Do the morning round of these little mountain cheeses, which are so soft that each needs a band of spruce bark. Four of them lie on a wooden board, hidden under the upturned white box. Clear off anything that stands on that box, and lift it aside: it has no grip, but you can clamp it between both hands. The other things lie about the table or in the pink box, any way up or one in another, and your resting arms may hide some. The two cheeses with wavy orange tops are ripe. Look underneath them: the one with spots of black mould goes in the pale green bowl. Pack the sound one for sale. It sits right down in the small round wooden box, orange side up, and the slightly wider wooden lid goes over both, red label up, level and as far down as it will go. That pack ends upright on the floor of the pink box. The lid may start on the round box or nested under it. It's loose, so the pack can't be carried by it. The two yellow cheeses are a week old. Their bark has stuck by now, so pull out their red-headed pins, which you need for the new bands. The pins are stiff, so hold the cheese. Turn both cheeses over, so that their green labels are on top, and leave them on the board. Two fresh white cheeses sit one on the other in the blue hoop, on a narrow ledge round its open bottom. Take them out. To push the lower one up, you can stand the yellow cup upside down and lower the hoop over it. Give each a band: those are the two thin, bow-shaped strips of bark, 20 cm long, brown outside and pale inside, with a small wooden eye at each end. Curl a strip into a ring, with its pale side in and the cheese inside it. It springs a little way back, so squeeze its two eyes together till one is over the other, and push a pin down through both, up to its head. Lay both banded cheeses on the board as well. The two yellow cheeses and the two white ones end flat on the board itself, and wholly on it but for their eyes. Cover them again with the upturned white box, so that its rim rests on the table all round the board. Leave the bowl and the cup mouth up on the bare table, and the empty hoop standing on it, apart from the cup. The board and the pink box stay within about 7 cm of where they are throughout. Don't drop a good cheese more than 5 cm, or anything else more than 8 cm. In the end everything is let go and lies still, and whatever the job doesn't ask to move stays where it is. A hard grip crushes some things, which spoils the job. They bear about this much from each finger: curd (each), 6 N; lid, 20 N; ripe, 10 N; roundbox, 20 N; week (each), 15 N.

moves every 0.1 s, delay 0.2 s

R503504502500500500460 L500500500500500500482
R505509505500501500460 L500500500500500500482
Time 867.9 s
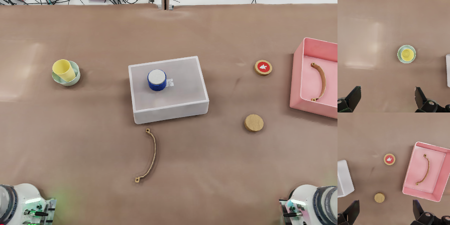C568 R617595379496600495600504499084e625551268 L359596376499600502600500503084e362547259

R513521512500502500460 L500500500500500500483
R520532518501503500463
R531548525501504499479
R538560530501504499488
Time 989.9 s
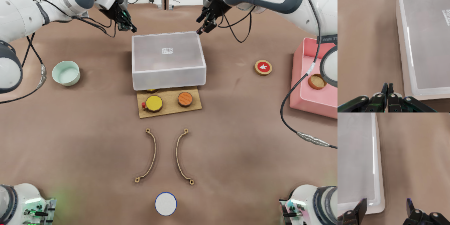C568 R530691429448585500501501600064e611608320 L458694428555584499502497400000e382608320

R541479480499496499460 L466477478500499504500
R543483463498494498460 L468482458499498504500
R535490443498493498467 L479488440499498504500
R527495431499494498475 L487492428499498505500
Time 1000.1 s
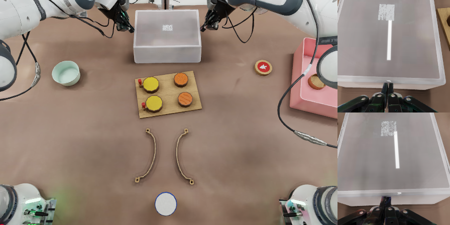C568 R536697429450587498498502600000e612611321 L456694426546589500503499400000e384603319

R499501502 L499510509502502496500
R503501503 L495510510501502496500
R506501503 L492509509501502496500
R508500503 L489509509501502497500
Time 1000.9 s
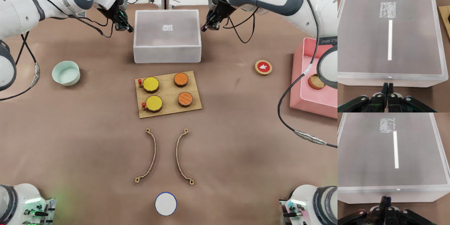C568 R537697430450586499498501600000e612612321 L454694427547588501503500400000e383604319

R508497500 L490507505500502497500
R505497499 L492507504500502497500
R503497498 L494507504500502497500
R502497497 L495507503500502497500
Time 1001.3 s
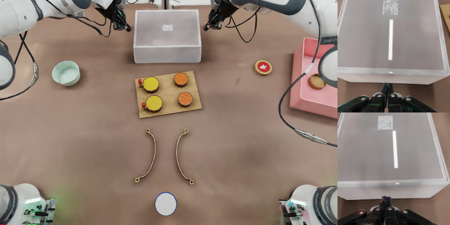C568 R540697431450586499498500600000e613612321 L452694428547588502503500400000e382604319

R501497497 L496507503500502497500
R501497497 L496507503500502497500
R501497497 L496507503500502497500
R501497497 L496507503500502497500
R501497497 L495507503500502497500
R501497497 L496507503500502497500
R502497497 L497506502
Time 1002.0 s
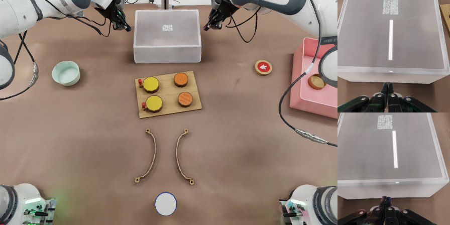C568 R540697431450586499498500600000e613612321 L452694428547588502503500400000e382604320

R502498497 L499504502
R502499497 L500502502
R502499496 L501502502
R501500496 L500502502
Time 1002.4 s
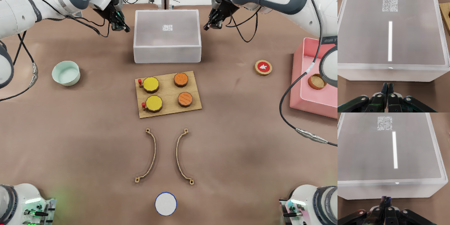C568 R540697432449586499498500600000e614612321 L451696428548588501502500400000e380605320

R501500496 L500502502
R501500496 L500502502
R501500496 L500502502
R501500496 L500502502
R501500496 L500502502
R502500497 L499502502
R502499497 L500501503
R502499498 L500500503
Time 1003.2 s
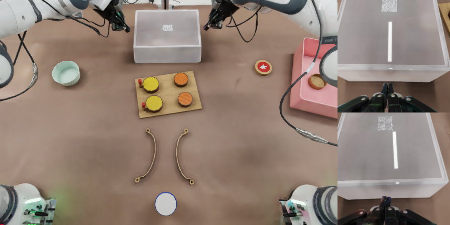C568 R540697431449586499498500600000e614612321 L451696428549587501501500400000e380605320

R501499498 L501499503
R501499498 L501499502
R501499498 L501499502
R501499498
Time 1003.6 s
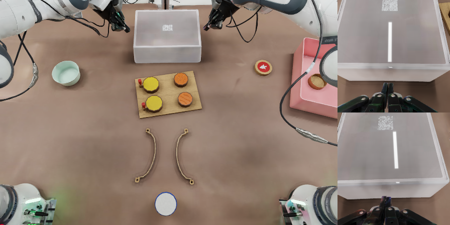C568 R540697431449586499498501600000e614612321 L450696428549587501501500400000e380605320

R502499499
R502498499
R502498499
R501498499
R501499499
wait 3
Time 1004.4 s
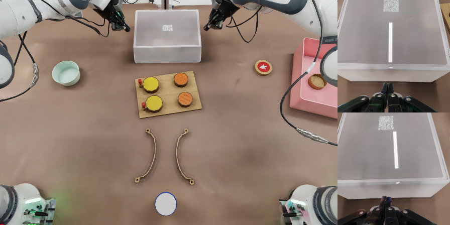C568 R540697431449586498498501600000e614611321 L451696429549587501502500400000e380606320

hold
hold
hold
hold
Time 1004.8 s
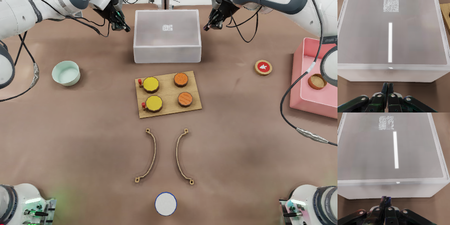C568 R540697431449586498498501600000e614611321 L451696429550587501501500400000e380606320

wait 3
R500495500 L500496499
R500490500 L500492499
R497480494500502498500 L500484499
R494471487499504496500 L500477499
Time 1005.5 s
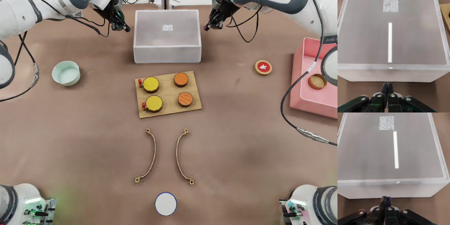C568 R540696431449586498498501600000e614610321 L451696429550587501501500400000e380606320

R484471467498509491540 L499477498
R476474450497514486540 L498479497
R470484434497517483540 L498486497
R469492426498518480540 L498492496
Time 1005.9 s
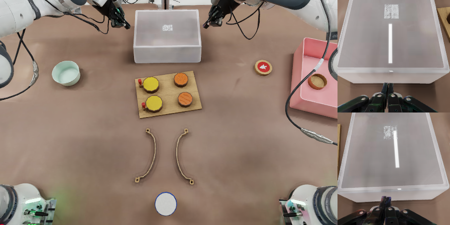C568 R537689426451587498501503600006e613603319 L451691430550587501500501400000e380605320

R471498423499518479540 L497496496
R473500425500517480540 L497498496
R474502429500518481534 L497498496
R472504433501518481521 L497498496
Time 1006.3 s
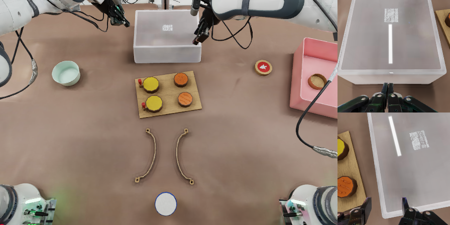C568 R523687401469595498519508598063e605584307 L451689430550586501500501400000e380604320

R473512441501519482508 L497498496
R472519448501518482500 L497498496
R478529463501516484500 L497498496
R483535477501514486500 L497499496
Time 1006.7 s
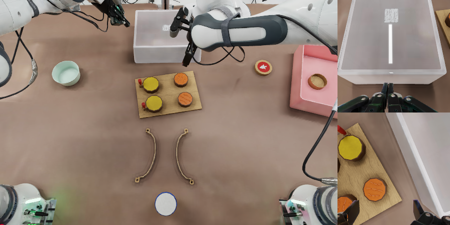C568 R516689381484599498535507593084e597576298 L451689430550586501500501400000e380604320

R489536495502510490500 L497500497
R491537507503507493500 L497501498
R492530514503504496500 L497501499
R489522517504503498500 L496502500
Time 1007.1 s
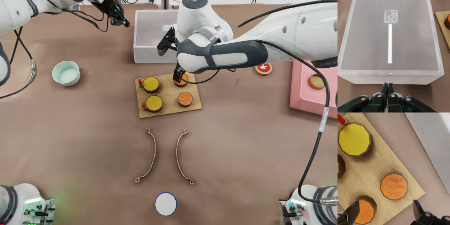C568 R513700368498600496547504588084e589578295 L452688429550587501501500400000e380602319

R485511519505502500500 L496502501
R482505518505501500500 L496502502
R481502517505501500500 L496501502
R481501517505501500500 L497501502
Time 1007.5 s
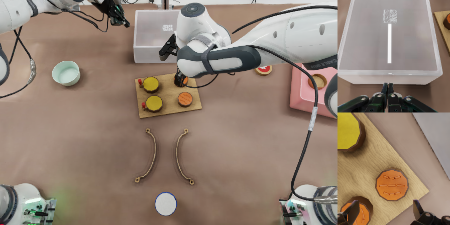C568 R515705368500600495549504587084e588580296 L452688428550587500501500400000e380602319

R482502516505501500500 L497501502
R482503515505500500500 L497502502
R482503515505500500500 L497502502
R482503515505500500500 L497502502
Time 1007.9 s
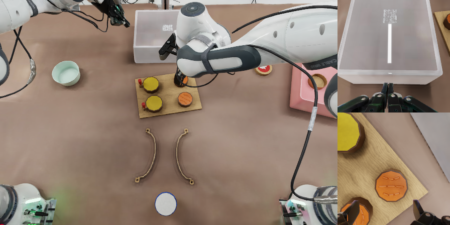C568 R515705368500600495549504587084e588580297 L451688428550587500501500400000e380602319

R482503515505500500500 L497502502
R482503515505500500500 L497502502
R483502514505501501500 L497502502
R486500514504501501500 L498501501
R491497512
R494494511
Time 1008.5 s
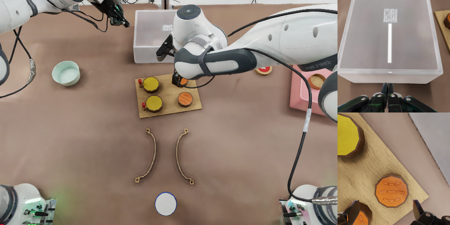C568 R512706369501600498549502587084e586582297 L451688429549587500501500400000e380602319

R496492510
R497492509
R497492508
R497493507
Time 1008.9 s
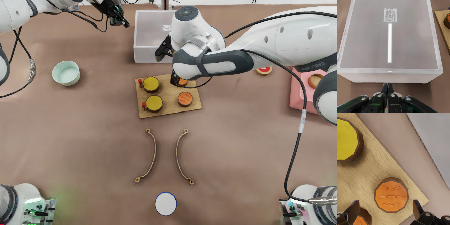C568 R511707370501600498549501587084e585583297 L451688429549587500501500400000e380602319

R497493507
R497493506
R498495505
R498495505
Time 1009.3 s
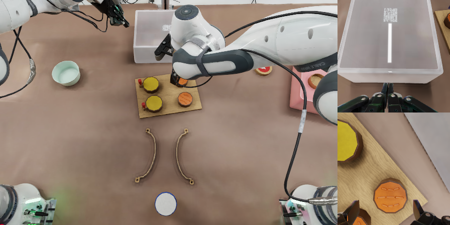C568 R511707371500600499549501587084e585583297 L451688429549587500501500400000e380602319

R498495504
R498495504
R498495504
R498495504
R498495504
R498496504
R499497503
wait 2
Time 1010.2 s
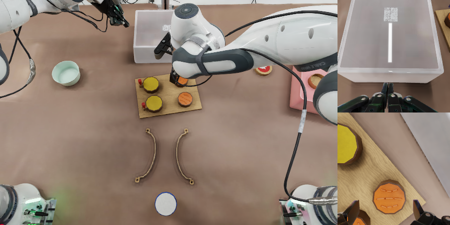C568 R510706372500600500549500587084e585583297 L451688429549587501501500400000e380602319

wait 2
R502503499
R503507498500501500500
R504513498
R504517497500502500500
R503517497
R502516497
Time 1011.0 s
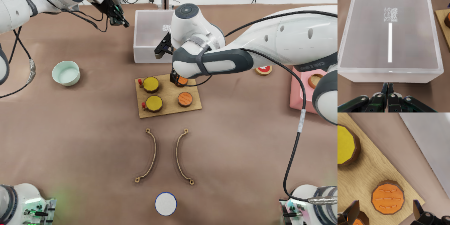C568 R511707373500600500550500586084e585584298 L451688429549587501501500400000e380602319

R501513497
R501511497
R501510498
R501510498
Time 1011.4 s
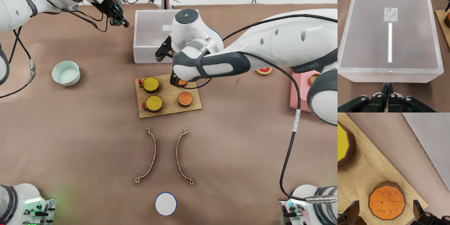C568 R511711372500600500551500586084e584586299 L451688429549587501501500400000e380602319

R501510498
R501508498
R501505499
R501503499
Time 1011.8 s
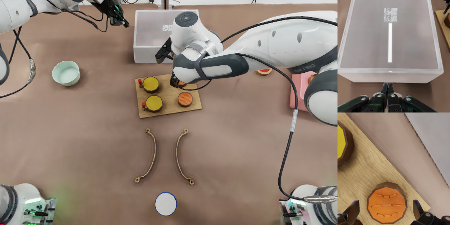C568 R512714372500600500551500586084e584587299 L451688429549587501501500400000e380602319

hold
hold
hold
hold
R501501498
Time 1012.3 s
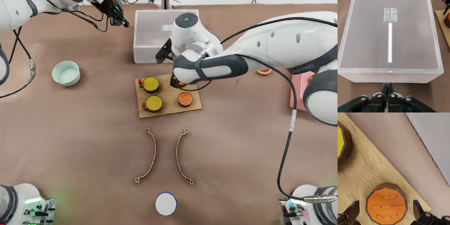C568 R511714372500600500551500586084e584587299 L451688429549587501501500400000e380602319

R501501498
R501500498
R501500498
R501500498
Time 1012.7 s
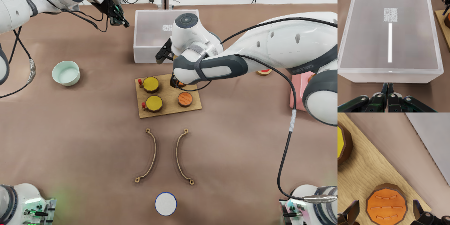C568 R511715372500600500551500586084e584588299 L451688429549587501501500400000e380602319

R502500498
R502500499500500500481
R502499499500500500481
R501499499500500500482
R501499499
R501499499
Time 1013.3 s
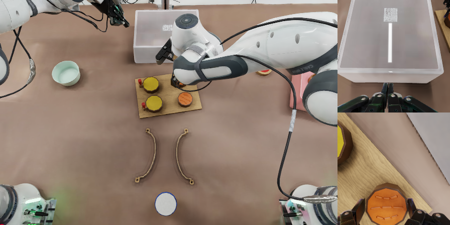C568 R511715372500600500551500586068e584587299 L451688429549587501501500400000e380602319

R501498499
R501498499
R501499499
R501499499
R501498499
R501498499
R501494499
R501490499
R501482499
R501474499
R501472499
R502473497
R504479495
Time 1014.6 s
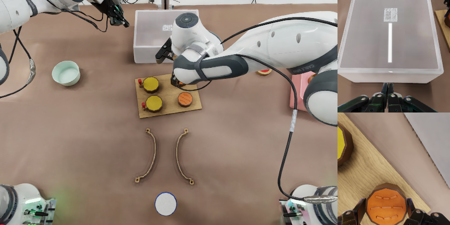C568 R511712373499600501551499586066e584587299 L451688429549587501501500400000e380602319

R504485493
R505489492
R505491492
R504491493
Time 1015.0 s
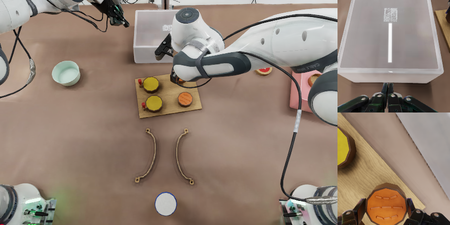C568 R511709374499600502551499586066e585585298 L451688429549587501501500400000e380602319

R503492494
R502492494
R502493494
R502493494
R502493494
R502493494
R502493494
R502493494
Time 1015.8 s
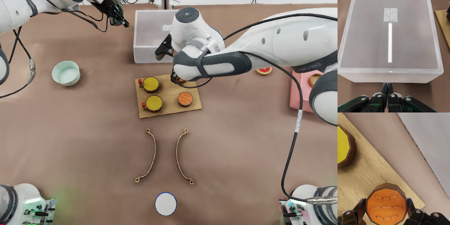C568 R511709373500600501551499586066e585585298 L451688429549587501501500400000e380602319

R501494495
R500497497
R500499498
hold
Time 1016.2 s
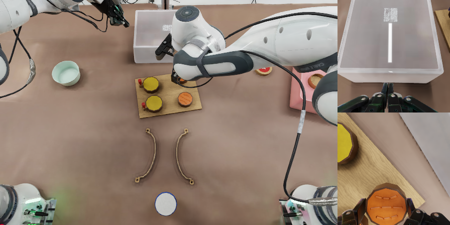C568 R512707372501600501551499586066e585583297 L451688429549587501501500400000e380602319

hold
hold
R497498499497502503500 L500495500499500498540
R496496498496504505500 L500490500499499496540
R492491497493508510500 L503478493497499492540
